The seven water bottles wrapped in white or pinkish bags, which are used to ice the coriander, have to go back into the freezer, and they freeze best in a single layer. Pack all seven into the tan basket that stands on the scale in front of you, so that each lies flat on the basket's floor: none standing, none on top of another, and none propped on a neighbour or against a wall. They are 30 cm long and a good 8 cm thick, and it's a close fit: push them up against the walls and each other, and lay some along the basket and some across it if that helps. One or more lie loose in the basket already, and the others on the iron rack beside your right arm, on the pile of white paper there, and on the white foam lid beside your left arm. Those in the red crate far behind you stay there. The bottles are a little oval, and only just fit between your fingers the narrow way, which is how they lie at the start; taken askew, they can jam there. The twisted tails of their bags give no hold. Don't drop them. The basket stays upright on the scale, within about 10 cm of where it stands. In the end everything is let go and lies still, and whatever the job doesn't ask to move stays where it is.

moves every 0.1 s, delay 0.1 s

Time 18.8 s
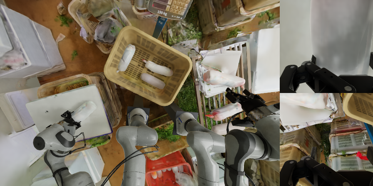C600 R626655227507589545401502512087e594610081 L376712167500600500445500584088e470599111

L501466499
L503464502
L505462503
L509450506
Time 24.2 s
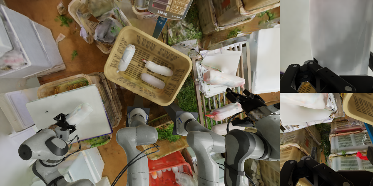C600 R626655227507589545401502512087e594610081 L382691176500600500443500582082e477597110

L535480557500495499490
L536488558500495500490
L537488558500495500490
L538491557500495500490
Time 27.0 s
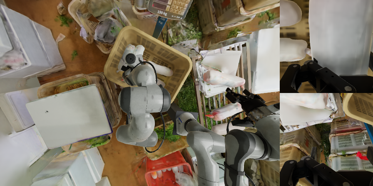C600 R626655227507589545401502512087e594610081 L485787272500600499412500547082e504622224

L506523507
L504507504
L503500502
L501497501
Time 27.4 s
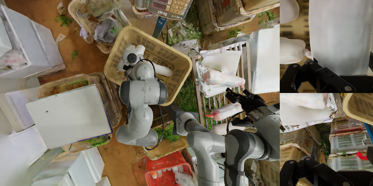C600 R626655227507589545401502512087e594610081 L487794274500600499412500547082e503630228

L502497501
L502497501
L502498501
hold
hold
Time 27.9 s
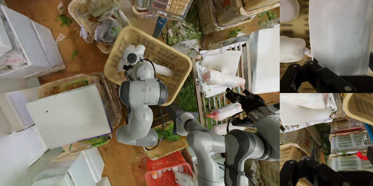C600 R626655227507589545401502512087e594610081 L487793274500600500412500547082e503631229

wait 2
L500510500
L500520500
L499539501
L498550503
L499554503
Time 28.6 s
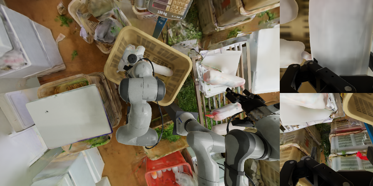C600 R626655227507589545401502512087e594610081 L487806273500600499411501546082e501641232

L500551504
L500538504
L500529503
L500522502
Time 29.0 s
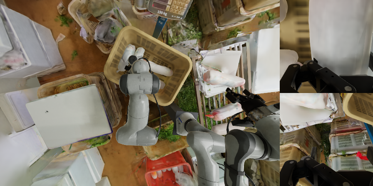C600 R626655227507589545401502512087e594610081 L487823274500600499412500547082e499658236

L500521501
L499522501
L498522501
L494516504
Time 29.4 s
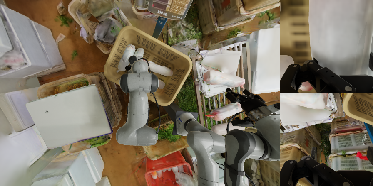C600 R626655227507589545401502512087e594610081 L487832274500600499412501547082e498665236

L490510506
L488504507
L489503505
L495503502500500500514
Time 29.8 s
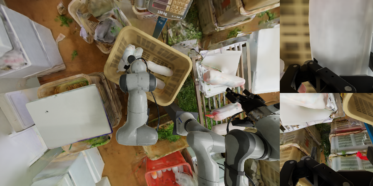C600 R626655227507589545401502512087e594610081 L482834277500600500411500546082e496669236

L499503500500500500506
L499503500500500500506
L498502500
L497502500
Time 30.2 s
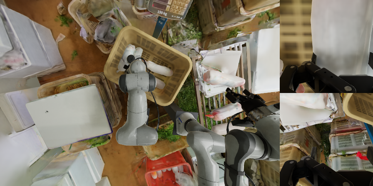C600 R626655227507589545401502512087e594610081 L483834277501600499411501546087e496669236

L497502500
L497502500
L497502500
L497502500
L497502500
L497502500
L497502500
L497502500
L498502500
L497502500
L497502500
L497502500
L497502500
L498502500
R492506501500499500500 L497492500
R484511502499498500500 L497483500
R469522505498496500500 L498468500
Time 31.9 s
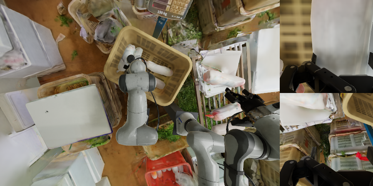C600 R623657227506589545401502510087e595609081 L482832278500600500411500546087e495665236

R462528507498494500500 L502462497
R453535509498493501500 L503452494
R449538510498493501500 L502443494
R446538510497493500500 L500435492
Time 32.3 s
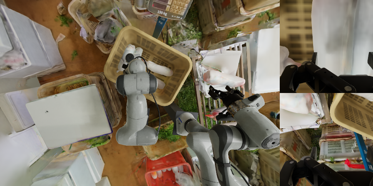C600 R605670230501591541400501499087e600605085 L481812278500600501411500546087e496647234

R447538510497493500500 L500433492
R448538511497493500500 L498435490499499500500
R448539510498492500500 L497435490
R447539510498492500500 L496435489
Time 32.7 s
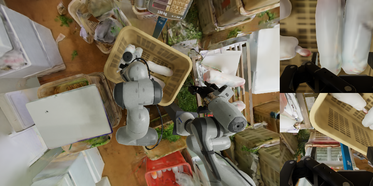C600 R583687235497593537401502488087e603595100 L479784277501600501411500546087e498622224

R447538510497493500500 L495435489498499500500
R447538510497493500500 L495435489
R446538511497493500500 L495436489499499500500
R448540509497492500500 L493436488499498500500
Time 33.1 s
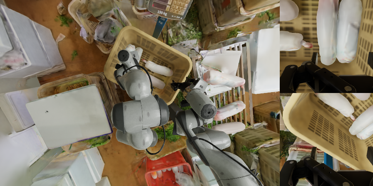C600 R561703239493594532403501476087e600585124 L476756275501600501410500544087e499602207

R449540509497492499500 L491437487
R454544508497491499500 L486438488498498501500
R457549505496489498500 L483439488499497501500
R464554501495487498500 L476442486499497500500
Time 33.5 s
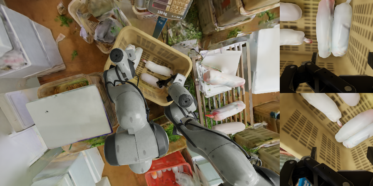C600 R541722240491596525408501462087e593585154 L470729272500600501409500541087e493589185

R468556500495486498500 L473443486499497500500
R476560496495484497500 L467447486498496500500
R481562492495483496500 L465449486498495500500
R490561488495482496500 L457460482498494500500
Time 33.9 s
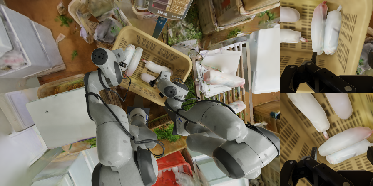C600 R530748238490599514420501440087e589596184 L455705267501600501406500535087e485583167

R497561486495482496500 L451468479499493500500
R506562484495481495500 L453482478499493500500
R509561484495481495500 L459489480499494500500
R511552484496484495500 L473496486499496500500
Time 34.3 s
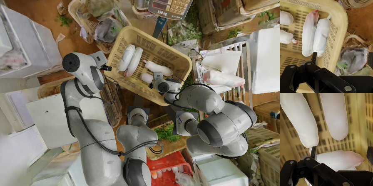C600 R532774230495600503440500420087e581612201 L434695259500600501403500524087e481583159

R512545485497486496500 L482498491499497500500
R509530490499490497500 L494500496
R505521494499493498500
R502508499500497499500 L503502500
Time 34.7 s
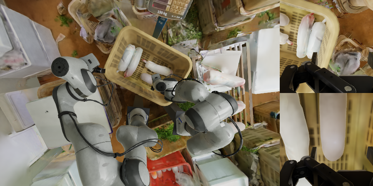C600 R536788224500600499453500412087e575622207 L429694257500600501402500521087e480583158

R501502500 L503502500
L503502500
hold
hold
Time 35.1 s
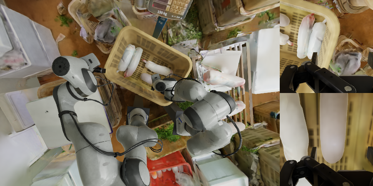C600 R536789224501600499454500411087e575624207 L429694257500600500402500522087e481583159

hold
R501509500499500498500
R502519499498500496500
R501539499496499492500
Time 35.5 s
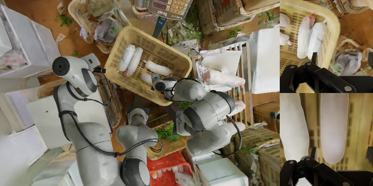C600 R537792224504600498453500411087e574628209 L430694257500600500402500522087e481583159

R501550499494499489500
R500559499493500488500
R500562500493501489500
R500556501496500493500
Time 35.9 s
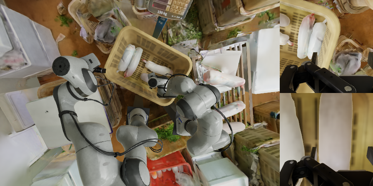C600 R539814223520597489454500411087e570646214 L430694257500600500402500522087e481583159

R498549501498500496500
R499532501
R499523501
R499517501
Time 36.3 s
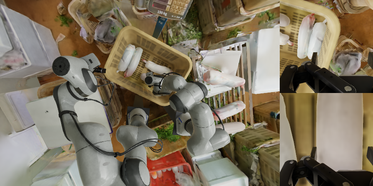C600 R539830223524596488454500411087e567662215 L430694257500600500402500522087e481583159

R499516500
R499516500
R499514500
R499508500500500500460
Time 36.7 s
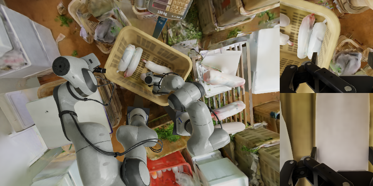C600 R539836223524596488454500411087e566667215 L430694257500600500402500522087e481583159

R499503500500500500460
R499501500500500500460
R500501501499500500460
R500501501499500501460
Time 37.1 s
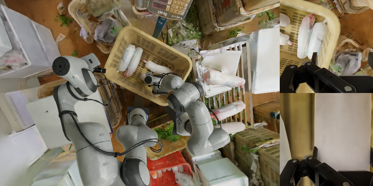C600 R538836223524596488454500411082e566669214 L430694257500600500402500522087e481583159

R500501501500500501460
hold
hold
hold
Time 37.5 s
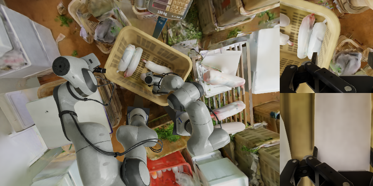C600 R538836223523597488454500411082e567668215 L430694257500600500402500522087e481583159

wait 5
R499493499499500500490
R499484498498500501490
R497484492492500504490
R495490487486500507490
R494501484481501509490
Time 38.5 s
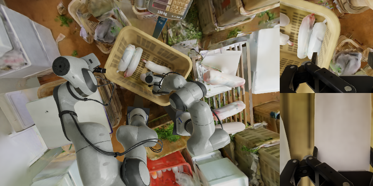C600 R537832221518596479455489411082e573667217 L430694257500600500402500522087e481583159

R493505483480501509490
R490504484484500507490
R488502486489499505490
R488500487495499502490
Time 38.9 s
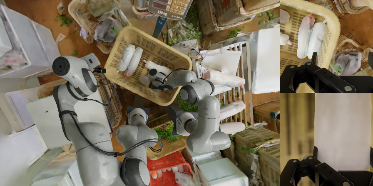C600 R535835215508591459457466416082e586674221 L430694257500600500402500522087e481583159

R490500488
R492500490
R492500490
R495499493499501500514e492497498
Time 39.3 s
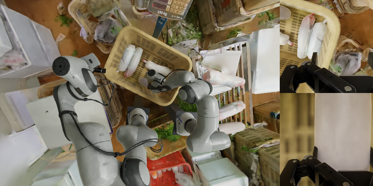C600 R531835210508590457457464417082e584676220 L430694257500600500402500522087e481583159

R498498498499501500505e494496499
R499497501500500500505
R499497500
R500500498
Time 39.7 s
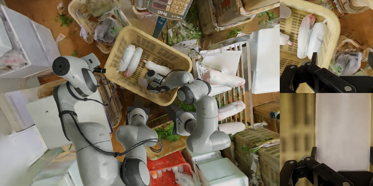C600 R531835210508590457457464417087e582676220 L430694257500600500402500522087e481583159

hold
hold
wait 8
R499491503
R499483507
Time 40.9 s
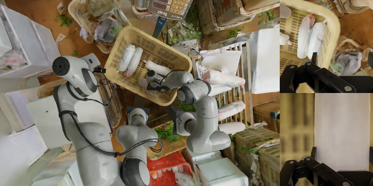C600 R530835210507590457457464417087e583674220 L430694257500600500402500522087e481583159

R499472512
R500467513
R499458517
R498450520
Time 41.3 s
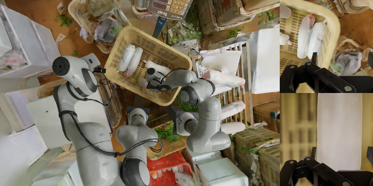C600 R529822217507590458457465417087e585664221 L430694257500600500402500522087e481583159

R504447530502499501500
R511451536505498502500
R524465542511498503500e514457496
R530474546515498503500e512461494
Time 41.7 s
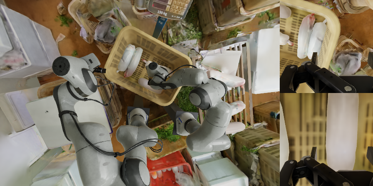C600 R533802233506594465459471414087e591648221 L430694257500600500402500522087e481583159

R533477547517498503500
R532476546517498503500
R529477541515499503500
R525480533513500503500
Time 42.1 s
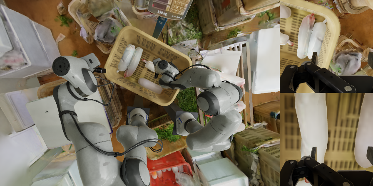C600 R547793253502599489462491408087e595635218 L430694257500600500402500522087e481583159

R516487521509500502500
R512490515507500501500
R506495505503500500500
R503498501
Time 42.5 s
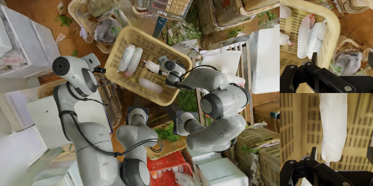C600 R552788260500600499462499407087e597630216 L430694257500600500402500522087e481583159

R501500498
hold
hold
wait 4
R502509499500500498500
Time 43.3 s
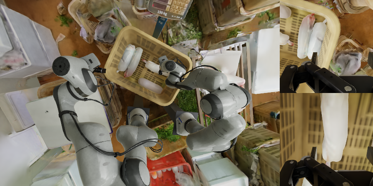C600 R552789260500600499462499407087e596631216 L430694257500600500402500522087e481583159

R503519498499500497500
R504538499498500495500
R505551500497500493500
R506560501497500492500
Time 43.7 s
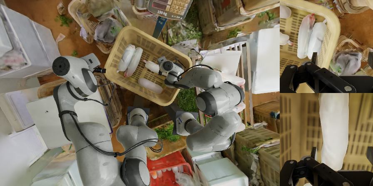C600 R555802258508600496462499407087e592641219 L430694257500600500402500522087e481583159

R505563500497500492500
R504556501499501494500
R501549502
R499533503
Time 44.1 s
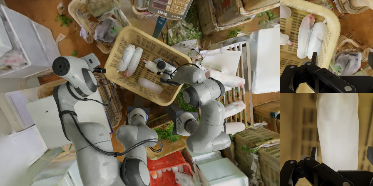C600 R556825257516598493462500408087e586660221 L430694257500600500402500522087e481583159

R500524503
R500517502
R499517501
R498516500
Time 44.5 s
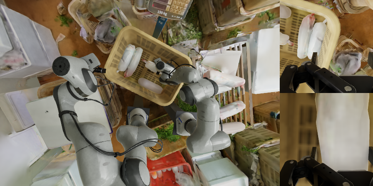C600 R557833258516598493461500408087e585669221 L430694257500600500402500522087e481583159

R498515501
R499509501499500500460
R499504501499500500460
R500500501499500500460
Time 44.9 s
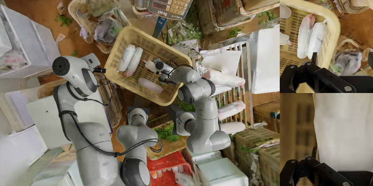C600 R556837258517598493462500408083e584673221 L430694257500600500402500522087e481583159

R500500501500500500460
R500500501500500501460
R500500501500500500460
Re497500499
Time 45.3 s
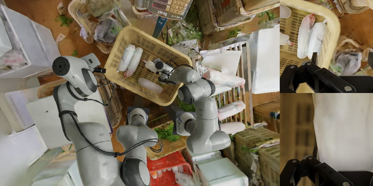C600 R556837258517598493462500408082e584673221 L430694257500600500402500522087e481583159

hold
hold
hold
hold
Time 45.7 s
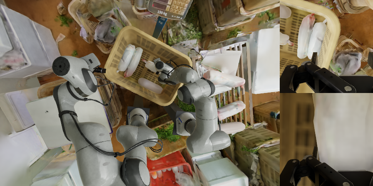C600 R556837258517598492462499408082e584672221 L430694257500600500402500522087e481583159

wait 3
R500492502
R501484503502500500490
R505485509508502497490
R508491512513504495490
R508502516517504493490
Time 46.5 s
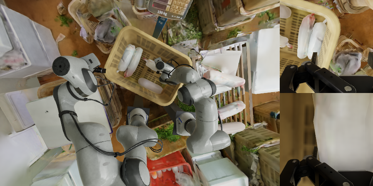C600 R559832262520598502459510409082e578670219 L430694257500600500402500522087e481583159

R508505518518504492490
R509504520516503492490
R507504517512503494490
R506503514506502498490
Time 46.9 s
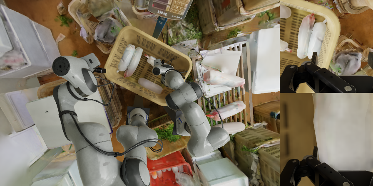C600 R562834269531593521457534416082e565673213 L430694257500600500402500522087e481583159

R507503514
R506502512
R504502510
R501501504499500499514
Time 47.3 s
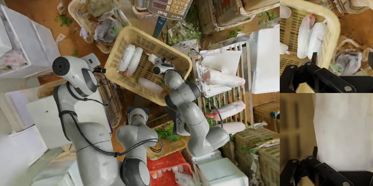C600 R564835274531592523457536417082e565676213 L430694257500600500402500522087e481583159

R500500500499500499505
R500500498500500500505
hold
R501501497
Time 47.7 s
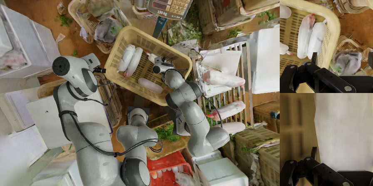C600 R564835275531592523457536417087e565676213 L430694257500600500402500522087e481583159

R502501497
hold
hold
hold
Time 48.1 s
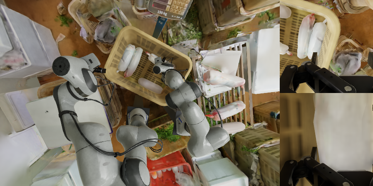C600 R564836275532592523457536417087e565676213 L430694257500600500402500522087e481583159

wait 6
R497491497
R493482495
R490469492
R489464491
